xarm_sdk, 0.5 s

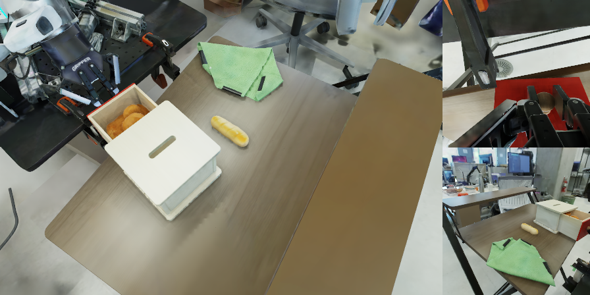R 390 -57 57, 51 -2 -86, 5 100 1, 24. Camera 803 -166 558, -30 34 -89, 75 67 0
arm.set_servo_cartesian([390.0, -57.4, 56.9, 179.5, 30.6, 176.7])
arm.set_gripper_position(230)

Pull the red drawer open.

arm.set_servo_cartesian([389.6, -60.1, 56.4, 180.0, 30.3, 177.0])
arm.set_gripper_position(424)
